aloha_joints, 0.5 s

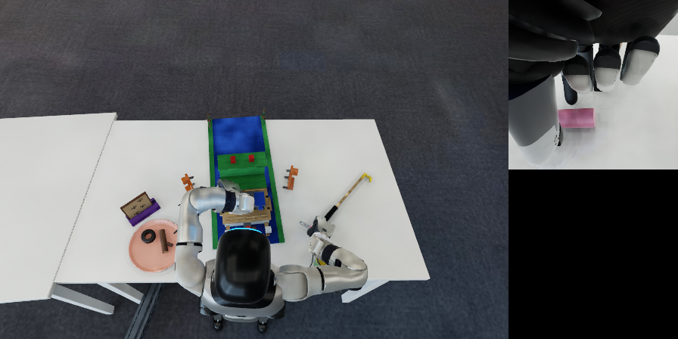R joints -24 -75 68 -17 34 48 -39, 261 -245 16, 12 24 -96, -87 49 1, 34, tips -13 -74 125, -14 -121 125, -1 -83 78, 13 -85 73, 29 -88 66. L joints -99 22 -102 -1 -84 91 34, 316 70 115, -2 6 -100, 99 17 -1, 15, tips 22 77 131, 19 104 130, 19 80 82, 32 83 74, 44 86 63. Camera -161 -29 1119, 51 1 -86, 5 -100 2
[-1.728, 0.383, -1.783, -0.012, -1.466, 1.592, 0.600, 0.17, 0.022, 0.077, 0.131, 0.019, 0.104, 0.130, 0.019, 0.080, 0.082, 0.032, 0.083, 0.074, 0.044, 0.086, 0.063, -0.416, -1.304, 1.194, -0.304, 0.596, 0.836, -0.674, 0.39, -0.013, -0.074, 0.125, -0.014, -0.121, 0.125, -0.001, -0.083, 0.078, 0.013, -0.085, 0.073, 0.029, -0.088, 0.066]

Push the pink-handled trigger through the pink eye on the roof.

[-1.728, 0.383, -1.783, -0.012, -1.466, 1.591, 0.600, 0.00, 0.022, 0.077, 0.131, 0.019, 0.104, 0.130, 0.019, 0.080, 0.082, 0.032, 0.083, 0.074, 0.044, 0.086, 0.063, -0.408, -1.291, 1.208, -0.280, 0.574, 0.826, -0.682, 0.37, -0.013, -0.074, 0.125, -0.014, -0.120, 0.125, -0.001, -0.083, 0.078, 0.013, -0.085, 0.073, 0.029, -0.088, 0.066]
